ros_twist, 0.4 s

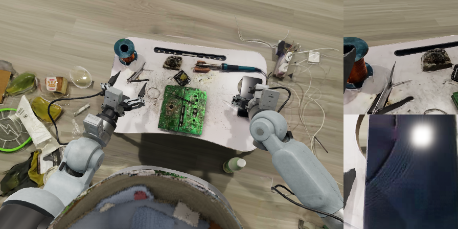R 505 -213 259, 58 3 -82, 5 -100 0, 92. L 424 202 408, 95 -16 -27, -16 -99 0, 92. Camera 128 0 1218, 24 6 -97, 24 -97 0

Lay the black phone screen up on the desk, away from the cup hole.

right_twist: {linear: {x: 0.004, y: 0.001, z: 0.002}, angular: {x: 0.00, y: -0.02, z: -0.01}}
right_gripper: {position: 0.037}
left_twist: {linear: {x: 0.000, y: 0.000, z: 0.000}, angular: {x: 0.00, y: 0.00, z: 0.00}}
left_gripper: {position: 0.092}
